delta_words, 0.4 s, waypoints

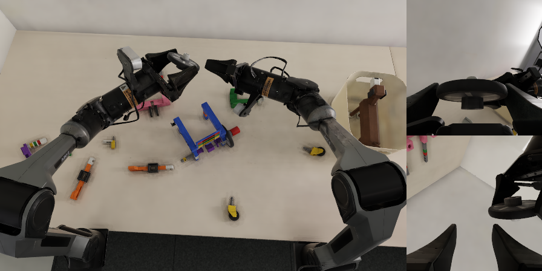R 27 601 419, -88 15 45, -34 -86 -38, 41. L -47 562 405, 81 -2 59, 56 -32 -77, 79. Camera 878, 0 93 37, 100 0 0

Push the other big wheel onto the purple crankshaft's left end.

R left 4 up 11 near 17 tipnear 27 cw 4 tipleft 21 close 14 L left 1 up 3 away 1 tipaway 1 close 40
